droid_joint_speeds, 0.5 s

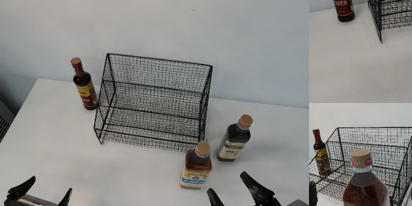R joints 32 26 -7 3 -15 2, 201 -166 258, 84 55 -2, 54 -83 -11, 86. L joints -5 0 1 -5 25 10, 171 283 132, 91 -7 -40, -13 -98 -13, 100. Camera 23 -25 781, 58 8 -81, 14 -99 0

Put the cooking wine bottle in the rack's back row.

[0.38, 0.90, -0.08, 0.62, -0.99, -0.60, 0.32, 0.00, 0.00, 0.00, 0.00, 0.00, 0.00, 0.00]
